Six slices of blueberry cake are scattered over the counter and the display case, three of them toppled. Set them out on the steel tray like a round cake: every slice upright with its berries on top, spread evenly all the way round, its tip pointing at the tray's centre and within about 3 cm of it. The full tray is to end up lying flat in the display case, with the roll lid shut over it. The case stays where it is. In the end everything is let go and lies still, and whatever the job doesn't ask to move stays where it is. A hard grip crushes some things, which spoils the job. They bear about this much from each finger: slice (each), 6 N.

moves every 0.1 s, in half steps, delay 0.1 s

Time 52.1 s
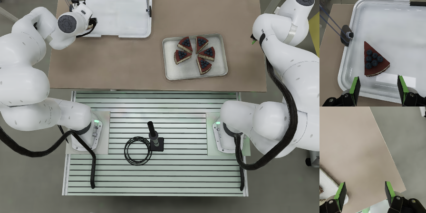C577 R627753383499600500588501452074e597654272 L402766427491582556599500516074e391652300

hold
L498512508500498500513
L494526517500498500513
L493544534500500500511
L493550540
L495548541
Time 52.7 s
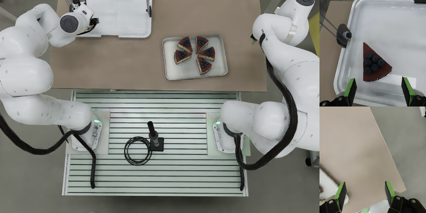C577 R627753383499600500588501452074e597654272 L401773431490582556599500517087e392653309

L497542537
L496528524
L495518515
L496504505
hold
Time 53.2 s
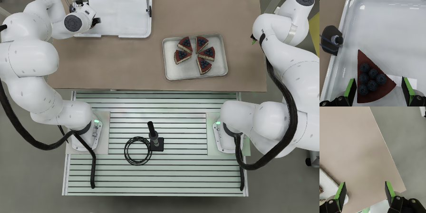C577 R627753383499600500588501452074e597654272 L401782437490582556599500517087e393657323

hold
hold
L498498499500500500471
L500498500500500500471
L500498500500500500474
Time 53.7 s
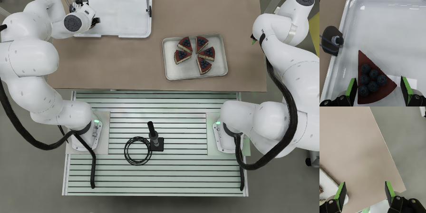C577 R627753383499600500588501452074e597654272 L400781437490582556599500517079e393657323

L500498500500500500484
L500498500500500500493
hold
L501484496
L501470492
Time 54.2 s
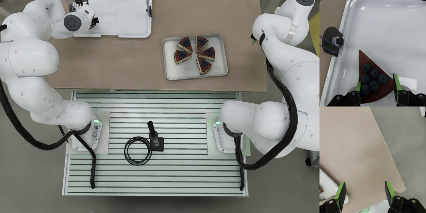C577 R627753383499600500588501452074e597654272 L400781438491582556599500517058e393656321

L502450473
L505444458
L510444449
L510448451
L507466466
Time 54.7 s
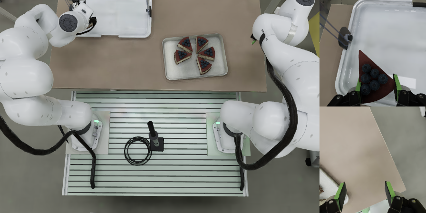C577 R627753383499600500588501452074e597654272 L402768429491582557599500517058e392653305

L502478480
L500492494
hold
hold
hold
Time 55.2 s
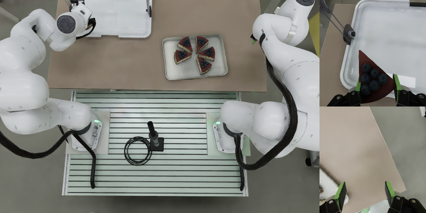C577 R627753383499600500588501452074e597654272 L402764425490582556599500517058e390652295

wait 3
L524492485500506500500
L546486469500514500500
L575476442500522500500
L587472432500526500500
L597472426501528498500
L596474432498528499500
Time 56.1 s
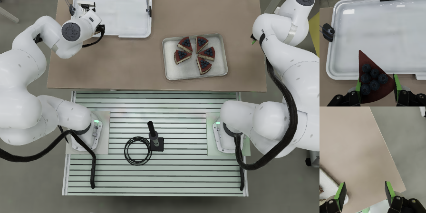C577 R627753383499600500588501452074e597654272 L420758413501582558600500498058e385654283

L594478436498528499500
L599478435498528499500
L600482438500530500500
L603484441500530500500
L606488446500530500500
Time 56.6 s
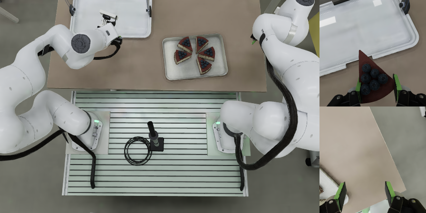C577 R627753383499600500588501452074e597654272 L447752396517582555595500470058e374658274

L606490446500530500500
L608492451500530500500
L612496454498530499500e509486556
L614500459498532499500e525482565
L615502462500532500500
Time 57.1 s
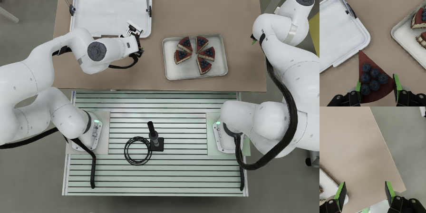C577 R627753383499600500588501452074e597654272 L476750381533582547582500443058e374656283

L615508468500526500500
L617510469500522500500
L621514472500512500500
L619516476500504500500
L621522478
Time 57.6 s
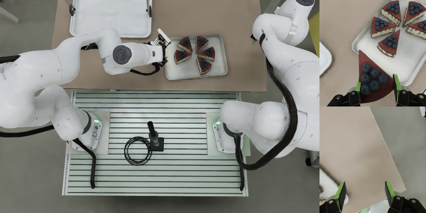C577 R627753383499600500588501452074e597654272 L507753371541582539569500428058e390653297

L621524484
L617532489
L618534492
L590564495
L563590499
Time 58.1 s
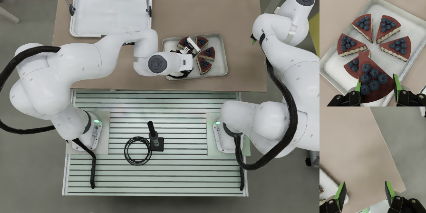C577 R627753383499600500588501452074e597654272 L537762366541582539569500428058e415656308

L527592500
L511574504
L501544503
L502528501
L504510501
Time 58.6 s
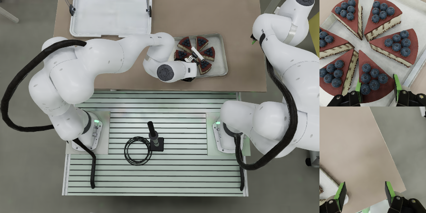C577 R627753383499600500588501452074e597654272 L542780366540582540569501428058e429662317

L502506501
L501504498
L501504498
L501504498
hold
hold
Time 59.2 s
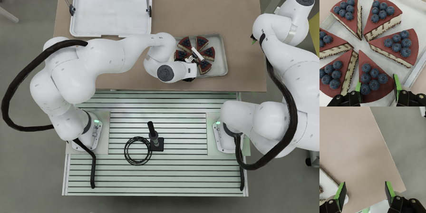C577 R627753383499600500588501452074e597654272 L543781366541582540569500428058e429663317

hold
hold
hold
L500500500500502500516
L500498500500502500516
L499474502500500500513
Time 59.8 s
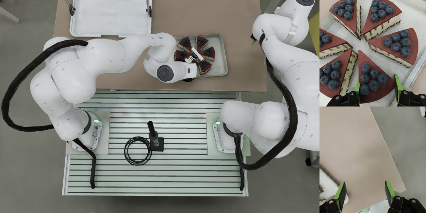C577 R627753383499600500588501452074e597654272 L543781366541582539569500428065e429662317

L499448502
L499416496503502505500
L497404489503506511500
L510444470509520532500
L517492455513532550500
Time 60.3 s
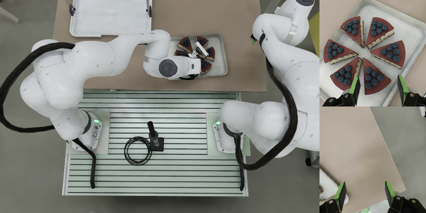C577 R627753383499600500588501452074e597654272 L544765365538583540565507424074e423659312

L532522445511534558500
L532516454509534557500
L526512460506534554500
L525516455502534553500
L519512466498524537500
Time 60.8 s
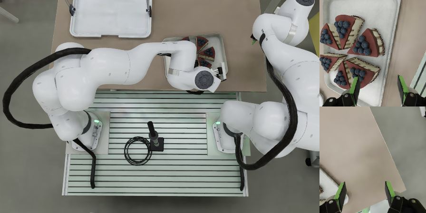C577 R627753383499600500588501452074e597654272 L549769352506591541524539411074e434664312

L515504480498514525500
L502498494499508510500
L499498496
hold
L496498499
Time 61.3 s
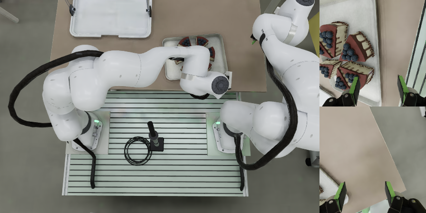C577 R627753383499600500588501452074e597654272 L552770348496591541509541409074e442669313

L498496499
L496496499
L497498497
hold
hold
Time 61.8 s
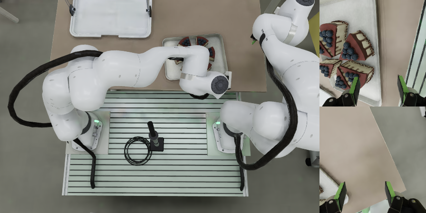C577 R627753383499600500588501452074e597654272 L552770348496591541509541409074e442669313

hold
hold
L502502501500500500460
L503504503500500500460
L503506503500500500460
L505508504500500500460
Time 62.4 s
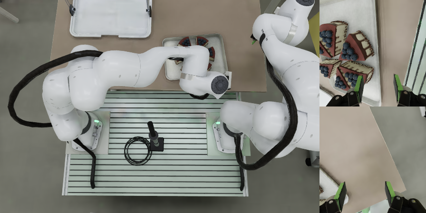C577 R627753383499600500588501452074e597654272 L552770348496591540509540409056e442669313

L505508504500500500465
L506510506502498501475
L508524513502498501485
L511538518502498501494
L508544520
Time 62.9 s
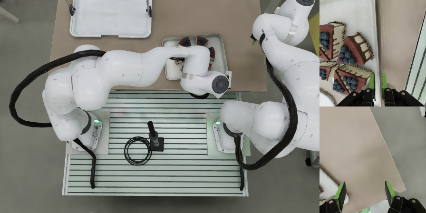C577 R627753383499600500588501452074e597654272 L553774350495591540510540409016e444671314

L505540518
L502526513
L501518511
L502512507
L500510506
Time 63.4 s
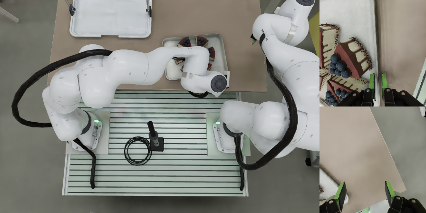C577 R627753383499600500588501452074e597654272 L553782353495591540510540409017e447674316

L501508504
L500508506
L501506504
L501506504
L501504503
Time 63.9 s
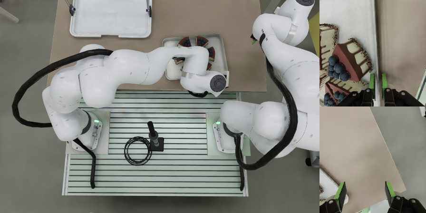C577 R627753383499600500588501452074e597654272 L553784354495591540510540409017e447675317

L501504503
L501504503
L501504503
L501504503
L501504503
L499504502
L500504500
L500504500
L500504500
L500504500
L500504500
L500504500
L500506500500500500483
L501506498500500500483
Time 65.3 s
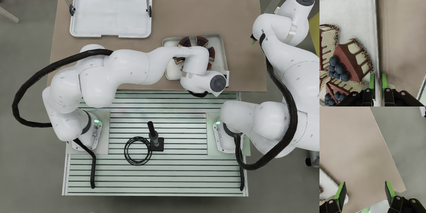C577 R627753383499600500588501452074e597654272 L553784354495591541510541409015e448675317

L501504498500500500486
L498500499500500500495
L498500499500500500495
L498498499500500500495
L498492499
L498486499
L498476499
L500466500
L499452502
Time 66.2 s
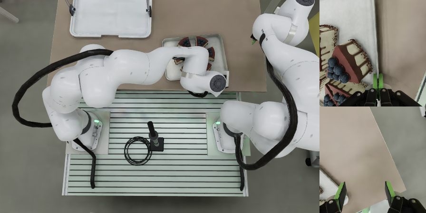C577 R627753383499600500588501452074e597654272 L553783354496591540511540409005e447675317

L499446502
L500452500
L502460501
L502470501
L501474503
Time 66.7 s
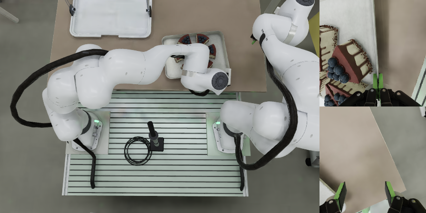C577 R627753383499600500588501452074e597654272 L553776354496591540511540409005e445672315

L499478502
L499482502
L499484502
L499484502
L501484503
L502488501
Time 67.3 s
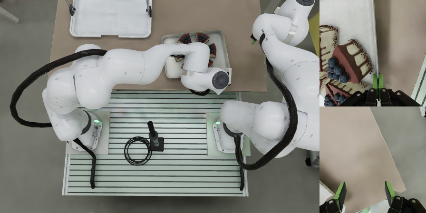C577 R627753383499600500588501452074e597654272 L553774354496591540510541409005e445672315

L500496500
hold
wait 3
L493498502
L484498503
L469500505
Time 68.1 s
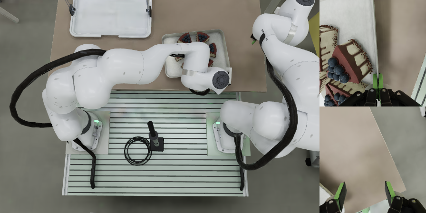C577 R627753383499600500588501452074e597654272 L553773354495591541510541409005e443671315

L458500505500502500495
L441502506
L432500509498504499495
L417500511
L410500511499504497495
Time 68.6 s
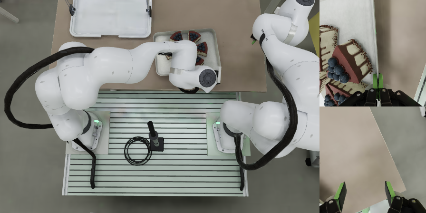C577 R627753383499600500588501452074e597654272 L539773357496591541508541409005e434664313

L406502510
L409502508501504498495
L410502511
L410500511501504498495
L410500513
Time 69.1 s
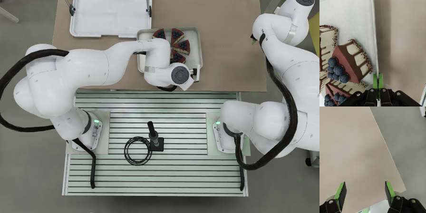C577 R627753383499600500588501452074e597654272 L514773360497591541506541409005e416656306

L410500513498504499495
L410500511
L411500509499504497495
L410498511
L410498511501504498495
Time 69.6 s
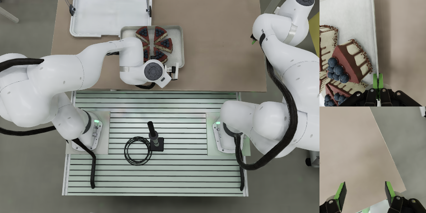C577 R627753383499600500588501452074e597654272 L490773363498591541503541409005e399652296

L412498513
L412500512501504498495
L412500513
L412498513499504497495
L412498513
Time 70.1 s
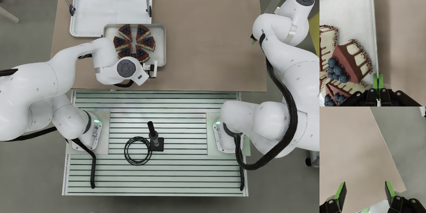C577 R627753383499600500588501452074e597654272 L466773366499591541500541409005e382654286

L412498513e438526444
L413498516
L415498517
L425498537
L434500554
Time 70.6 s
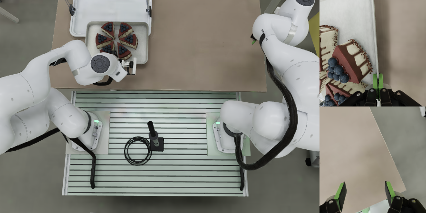C577 R627753383499600500588501452074e597654272 L442774371499592540499540408005e369660274

L457502581
L474506588
L490506596
L492502596
L494502597
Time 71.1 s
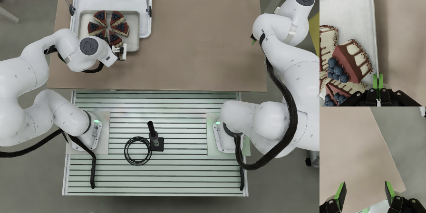C577 R627753383499600500588501452074e597654272 L432775391500592540499540408005e377655284

L496504596
L503504587
L507502576
L506500559
L503502549
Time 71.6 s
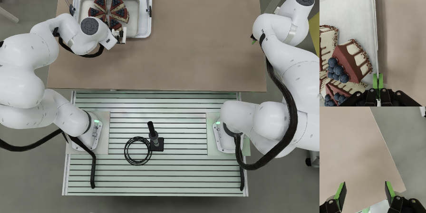C577 R627753383499600500588501452074e597654272 L431776412499592540499540408005e388653302

L504500533
L505500525
L505498512
L504498508
L505498504
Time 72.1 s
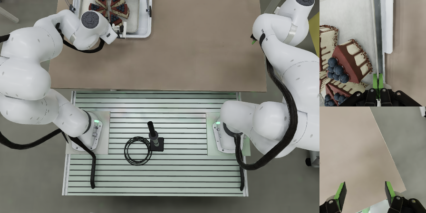C577 R627753383499600500588501452074e597654272 L431777418499592540499540408005e392653307

L503498503
L503498505
hold
hold
hold
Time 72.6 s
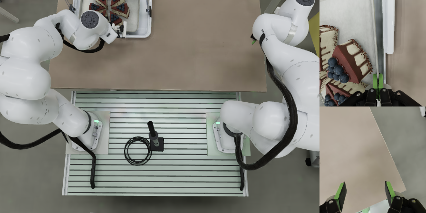C577 R627753383499600500588501452074e597654272 L431776419500592540499540408005e392653308

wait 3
L500504506
L500508513
L500518519
L500526519
L501524511
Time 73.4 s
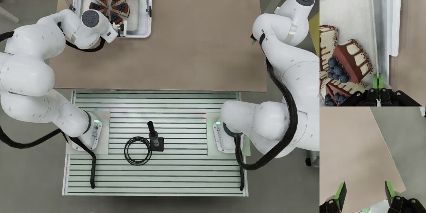C577 R627753383499600500588501452074e597654272 L431779421500592540499540408005e394653311

L499516502
L501506498
L498506499
L498506499
L498506499
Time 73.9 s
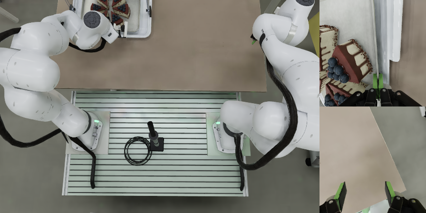C577 R627753383499600500588501452074e597654272 L431782422500592540499540408005e397654314

L498504499
L498504499
L498504499
hold
hold
hold
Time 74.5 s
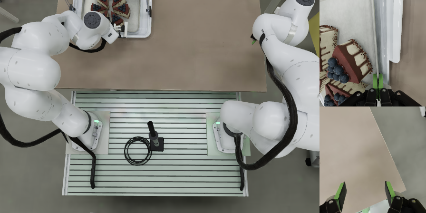C577 R627753383499600500588501452074e597654272 L431783422500591540499540409005e397654315

hold
L500500500500502500514
L499498502500502500505
L499476489
L498458474
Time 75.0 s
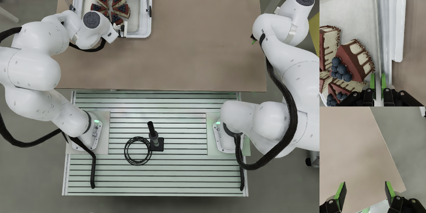C577 R627753383499600500588501452074e597654272 L431782423501591541499541409012e396654313

L499418470
L496402473494500500500
L500398500487500500500
L503404528483500501500
L505410550480500502500
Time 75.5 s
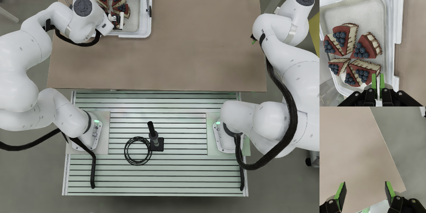C577 R627753383499600500588501452074e597654272 L430758421501593538499538407009e384653300

L507414549480502502500
L506416554479502501500
L506420561475500500500
L508434574473500500500
L510444581471502499500
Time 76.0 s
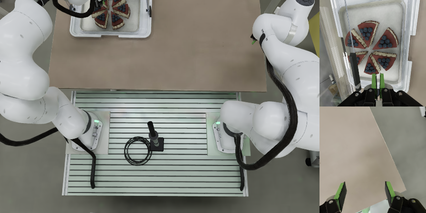C577 R627753383499600500588501452074e597654272 L431734437500598521500521402009e392654310

L509470564477502499500
L507484542484502499500
L505498512492502499500
hold
L506502494
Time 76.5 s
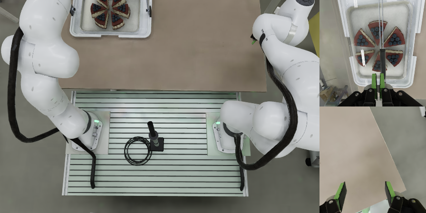C577 R627753383499600500588501452074e597654272 L431728450499600508499508400009e409659327

L504504493
L504504493
L504502495
hold
hold
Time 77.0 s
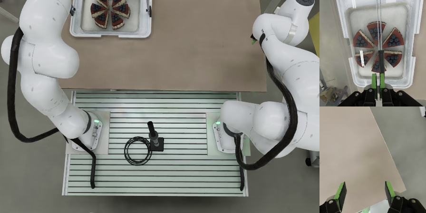C577 R627753383499600500588501452074e597654272 L432728449500600507499507400009e409659326

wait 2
L501520498500500500524
L499540496500500500524
L499546497500500500521
L501536498500500500512
L501514490503500499500
